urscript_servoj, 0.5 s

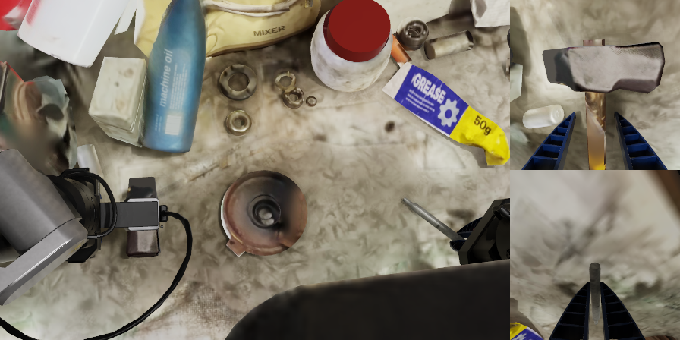R joints 11 -53 19 -115 136 -59 -108, 228 -288 13, 16 16 -97, -69 73 0, 12. L joints -29 57 -52 -107 -139 -69 -51, 326 238 31, 17 -2 -98, -98 6 -17, 52. Camera 126 28 923, 26 -3 -97, -13 -99 0
servoj([0.1883, -0.9324, 0.3348, -2.0047, 2.3681, -1.0292, -1.8822]) # right
rq_move(224) # right
servoj([-0.4996, 0.9895, -0.9004, -1.8739, -2.4227, -1.2103, -0.8841]) # left
rq_move(126) # left

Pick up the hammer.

rq_move(255) # right
servoj([-0.4995, 0.9663, -0.9113, -1.8331, -2.4361, -1.1900, -0.8741]) # left
rq_move(125) # left
